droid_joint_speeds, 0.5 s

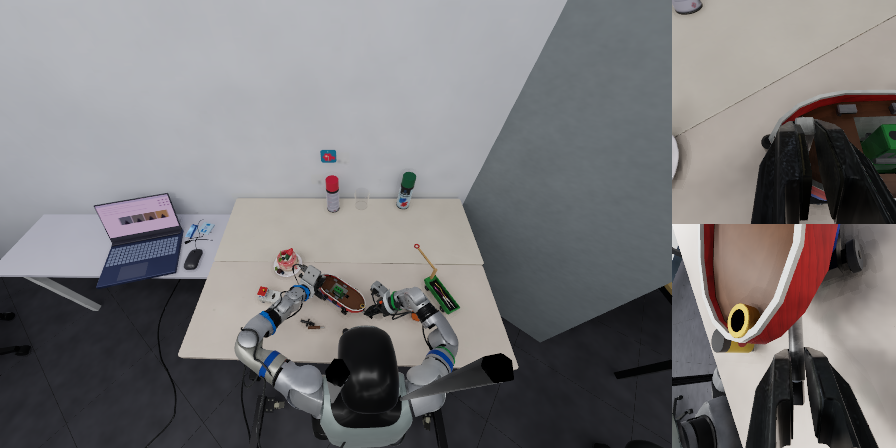R joints -53 -44 35 13 60 67 43, 273 -41 52, -5 78 -63, 63 -46 -62, 9. L joints -77 74 -86 -4 -88 6 0, 383 124 116, 71 -50 -50, -58 -81 -1, 11. Camera -72 47 1008, 63 2 -78, 0 -100 -3

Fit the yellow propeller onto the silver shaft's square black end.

[-0.02, -0.01, 0.00, 0.00, 0.01, 0.01, 0.01, 0.73, 0.00, 0.00, 0.00, 0.00, 0.00, 0.00, 0.00, 1.00]
